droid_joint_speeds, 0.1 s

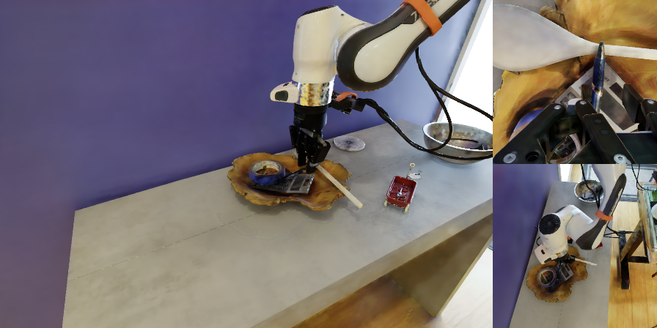R joints 10 43 26 -99 -26 135 -33, 550 355 74, -3 0 -100, -99 14 3, 36. Camera 136 757 436, 74 -41 -54, -50 -87 -2

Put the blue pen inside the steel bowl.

[0.02, 0.03, -0.02, 0.01, -0.01, 0.03, 0.01, 0.59]
